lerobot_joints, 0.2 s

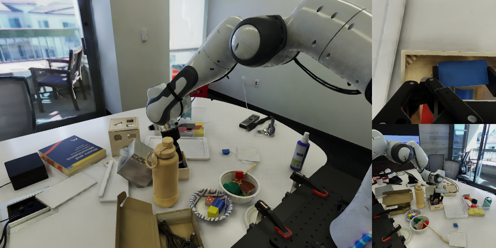R joints 1 66 4 -74 -10 120 -54, 621 28 49, -33 -11 -94, -86 45 25, 62. Camera 31 519 634, 67 -59 -46, -65 -76 3
{"j1.pos": 1.0, "j2.pos": 66.0, "j3.pos": 4.2, "j4.pos": -74.3, "j5.pos": -10.4, "j6.pos": 119.8, "j7.pos": -53.9, "grip.pos": 70}

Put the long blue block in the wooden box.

{"j1.pos": 1.1, "j2.pos": 65.7, "j3.pos": 3.9, "j4.pos": -75.1, "j5.pos": -10.4, "j6.pos": 121.3, "j7.pos": -52.7, "grip.pos": 87}
